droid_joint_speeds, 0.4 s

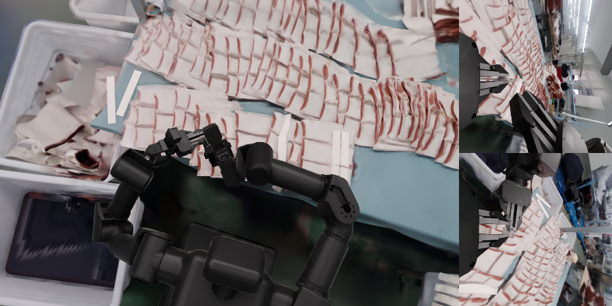R joints -95 -10 78 -100 -134 39 -65, 414 187 331, 49 48 -72, 70 -71 0, 22. L joints 1 39 21 -139 41 60 -34, 439 224 274, 66 -66 -35, -71 -71 0, 10. Camera 151 39 1454, 21 6 -98, 31 -95 0

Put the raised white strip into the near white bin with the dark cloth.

[0.04, -0.34, -0.03, -0.27, -0.02, 0.01, 0.02, 0.78, 0.26, -0.08, 0.36, -0.21, 0.05, 0.18, 0.04, 1.00]
